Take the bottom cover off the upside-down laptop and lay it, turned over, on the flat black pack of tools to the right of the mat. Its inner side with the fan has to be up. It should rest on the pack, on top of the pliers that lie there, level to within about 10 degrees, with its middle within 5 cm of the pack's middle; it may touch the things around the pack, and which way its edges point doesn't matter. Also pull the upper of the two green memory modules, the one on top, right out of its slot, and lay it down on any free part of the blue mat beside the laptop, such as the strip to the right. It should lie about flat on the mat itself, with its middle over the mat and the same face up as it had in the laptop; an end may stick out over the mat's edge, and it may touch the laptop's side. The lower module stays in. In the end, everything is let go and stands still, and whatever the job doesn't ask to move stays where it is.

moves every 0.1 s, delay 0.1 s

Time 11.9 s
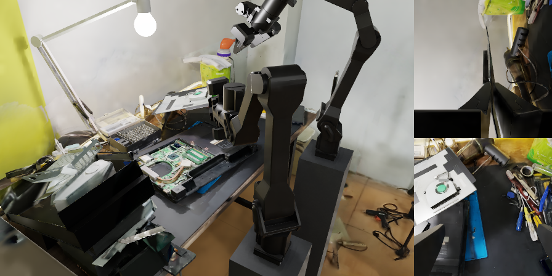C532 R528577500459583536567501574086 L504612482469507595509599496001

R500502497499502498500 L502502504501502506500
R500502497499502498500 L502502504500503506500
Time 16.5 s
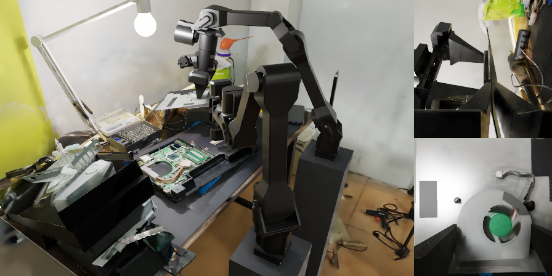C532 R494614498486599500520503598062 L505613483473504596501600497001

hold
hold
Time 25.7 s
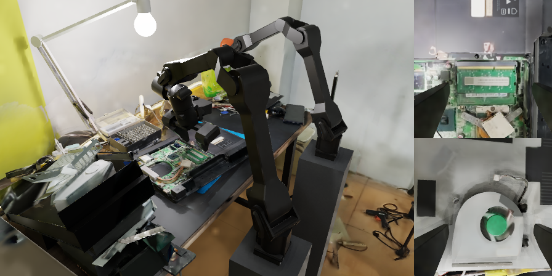C532 R543641552524592529581497441079 L493636453522595520571498430075

R500488500
R500488500
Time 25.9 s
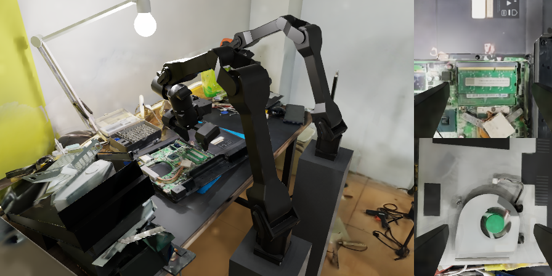C532 R543637553524592530581498441079 L493635453522595521571499430075

R500486500
R500485500
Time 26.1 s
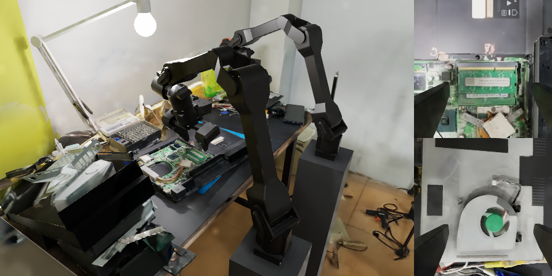C532 R543635553524592529581497441079 L493636453522595521571499430075

R500487500
R500488500
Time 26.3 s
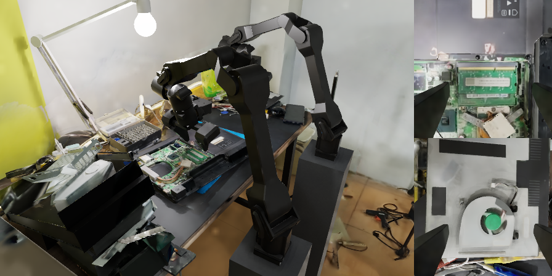C532 R543632553524592529581498441079 L493636453522595521571499430075

R500489500
R500490500
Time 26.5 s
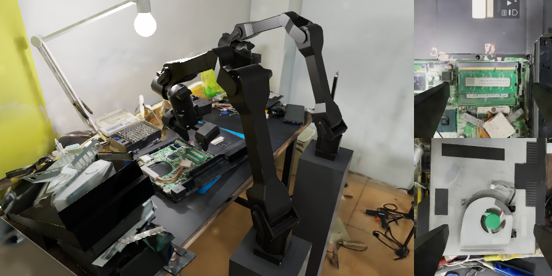C532 R543630553524592529581498441079 L493636453522595521571499430075

R500493500
R500494500
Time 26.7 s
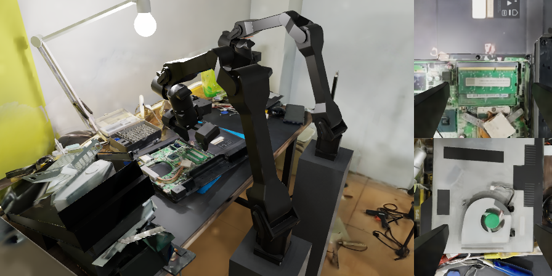C532 R543629553524592529581498441079 L493636453522595521571499430075

R500494500
R500493500
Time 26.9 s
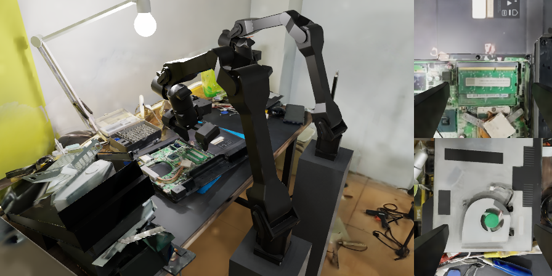C532 R543627553524592530581498441079 L493636453522595521571499430075

R500494500
R500494500
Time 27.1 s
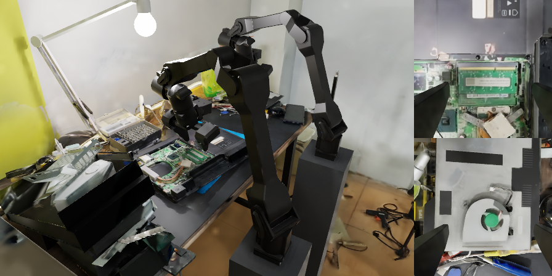C532 R543626553524592529581497441079 L493636453522595521571499430075

R500494500
R500495500
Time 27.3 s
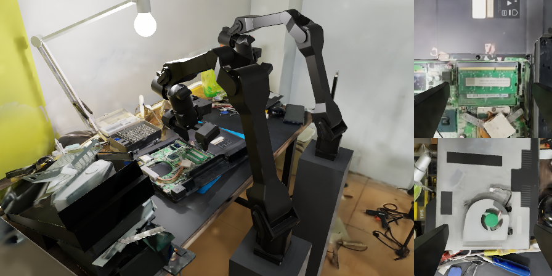C532 R543625553524592529581498441079 L493636453522595521571499430075

R500496500
R500495500
